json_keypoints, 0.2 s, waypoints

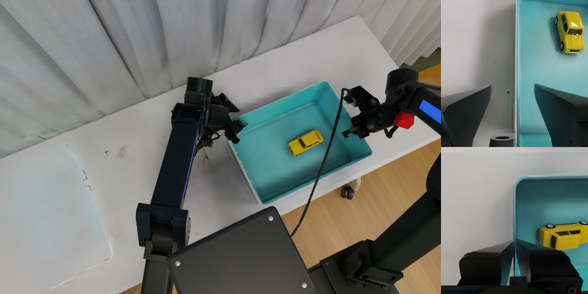R 304 -453 84, 15 10 -98, -1 100 10, 3. L 465 -180 88, -6 -73 -68, -99 -3 11, 49. Camera 186 7 844, 28 -12 -95, -40 -92 0
{"right": {"points": [286.6, -465.1, 201.7, 304.2, -464.6, 82.5, 304.0, -442.1, 84.7]}, "left": {"points": [471.5, -93.1, 169.6, 430.4, -181.3, 91.3, 498.9, -179.4, 83.7]}}

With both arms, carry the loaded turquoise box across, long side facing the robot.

{"right": {"points": [288.3, -464.2, 201.6, 306.8, -462.3, 82.6, 306.4, -442.4, 84.5]}, "left": {"points": [473.0, -93.2, 172.4, 430.7, -181.6, 94.8, 500.6, -180.5, 87.2]}}
